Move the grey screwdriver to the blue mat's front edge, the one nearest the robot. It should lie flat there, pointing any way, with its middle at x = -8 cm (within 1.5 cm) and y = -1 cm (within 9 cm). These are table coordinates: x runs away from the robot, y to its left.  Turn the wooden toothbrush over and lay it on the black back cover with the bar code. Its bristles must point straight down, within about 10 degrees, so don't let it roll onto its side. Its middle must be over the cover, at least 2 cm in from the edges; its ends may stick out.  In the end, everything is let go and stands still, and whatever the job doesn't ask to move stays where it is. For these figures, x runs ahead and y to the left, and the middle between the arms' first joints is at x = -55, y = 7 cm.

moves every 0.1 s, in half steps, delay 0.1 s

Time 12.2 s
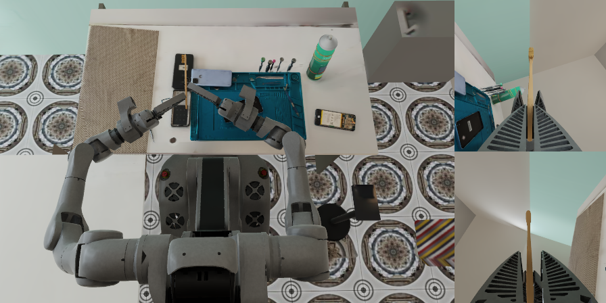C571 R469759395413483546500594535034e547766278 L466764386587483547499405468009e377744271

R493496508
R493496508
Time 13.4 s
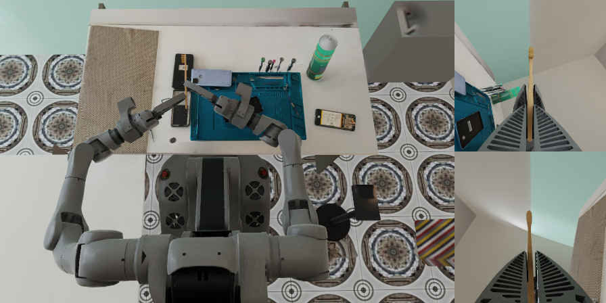C571 R466758397413482546500593535010e545766280 L466765386587483547499405468009e377744271

R502502501500502500492
R502502501500502500492
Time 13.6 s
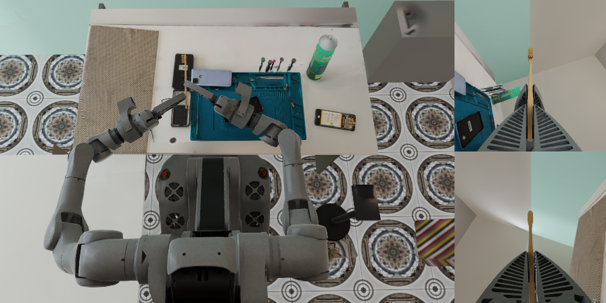C571 R466758397413482546500593536010e545766280 L466765386587483547499405468009e377744271

R504502501500500500492
hold
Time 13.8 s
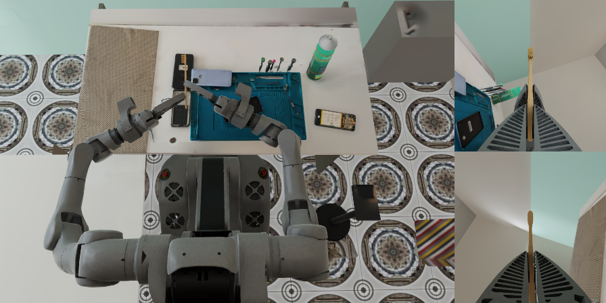C571 R466758397413482546500593535010e545766280 L466765386587483547499405468009e377744271

hold
hold
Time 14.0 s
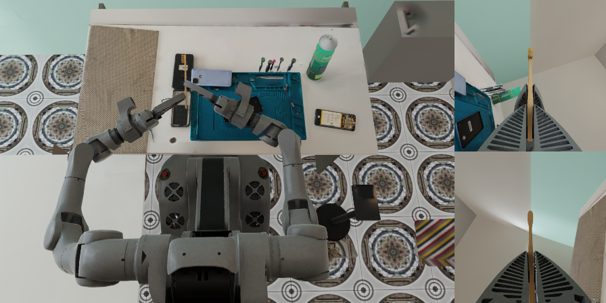C571 R466758397413482546499594535010e545766280 L466765386587483547499405468009e377744271

hold
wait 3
L500500500500500500526
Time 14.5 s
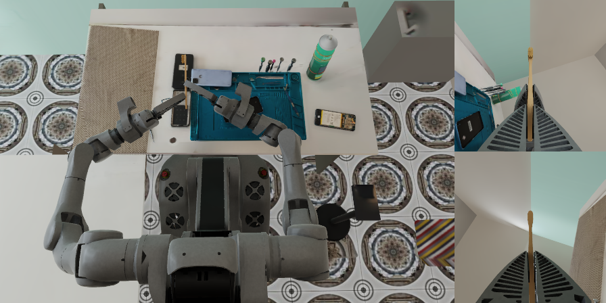C571 R466758397413482546500593536010e545766280 L466765386587483547499405468009e377744271

L500500500500500500526
L500500500500500500516
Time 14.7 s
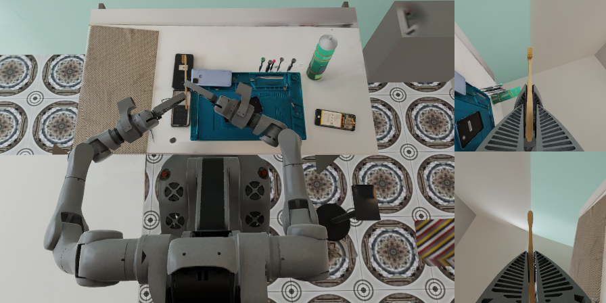C571 R466758397413482546500594535010e545766280 L466765386587483547499405468031e377744271

hold
hold
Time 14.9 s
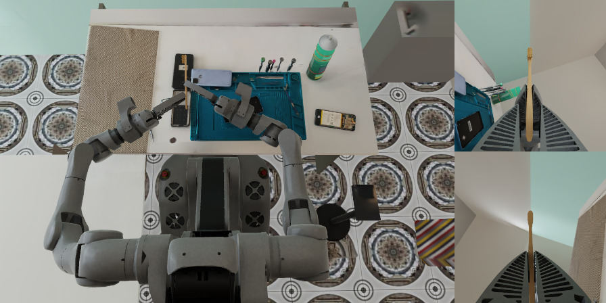C571 R466758397413482546500594535010e545766280 L466765386587483547499405468033e377744271

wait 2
L497502497
L491502495
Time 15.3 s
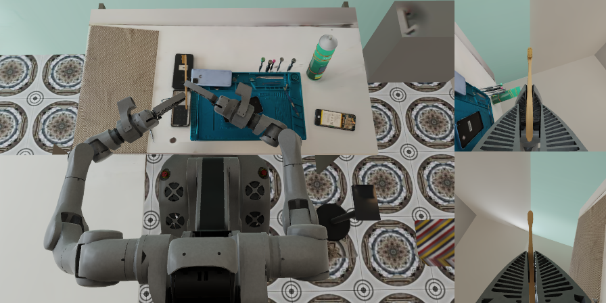C571 R466758397413482546500594535010e545766280 L466764386587483547499405468033e377744271

R504502500501500498492 L478506490
R508504501504498495492 L470508484501502503500
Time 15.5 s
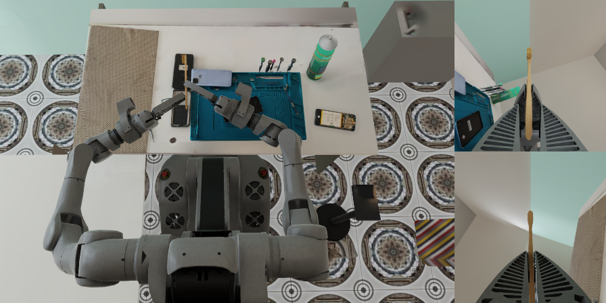C571 R467758397413483546500593535009e546766280 L464764385586482547498405468033e376744271

R519514501509490486492 L463516484502504511500
R525520501513486482492 L461518485503506516500
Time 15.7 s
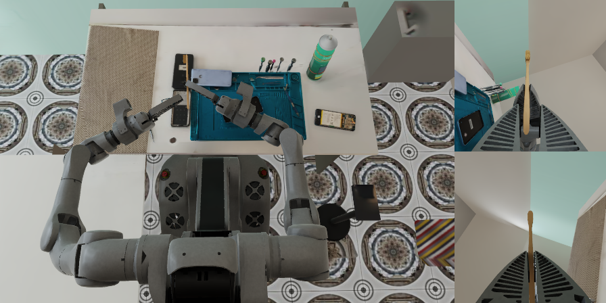C571 R468759397411484543503592538009e548765283 L460765383587484546500406467033e375741271

R542528503521480472492 L460520491506510524500
R552536503528476466492 L465520497510514531500
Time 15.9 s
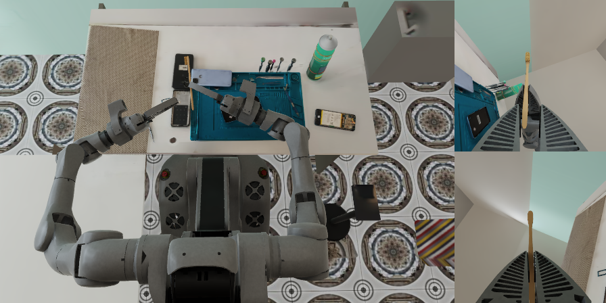C571 R471763395407490535507589545009e554762288 L457768381590490543506406465033e372738272

R570538514532474461492 L469516510513518544500
R577540516535470458492 L474516518517522551500
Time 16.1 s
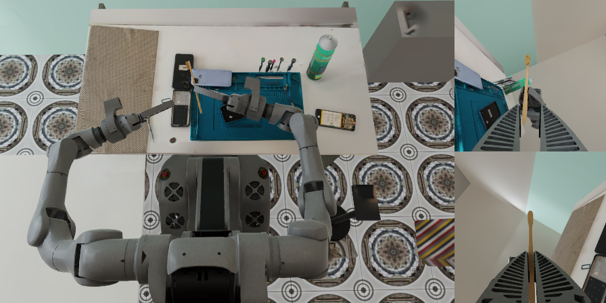C571 R476768395403499525514582555009e561756296 L454771381593501536517409461033e370732276

R582536520538470457492 L476510525519524552500
R583530523540472457492 L476504529520524555500
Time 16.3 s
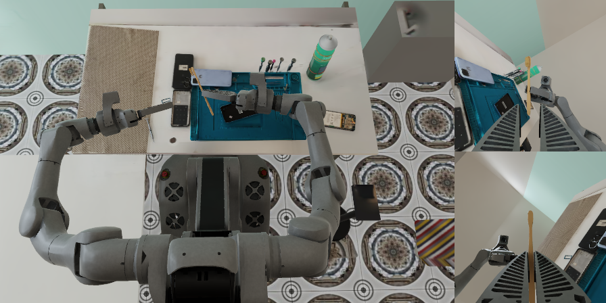C571 R484774395402512514519572567009e565749304 L451775382594517528529416454033e369726282

R578532521538470457492 L475502531522524555500
R575534518538470457492 L478500530522524555500
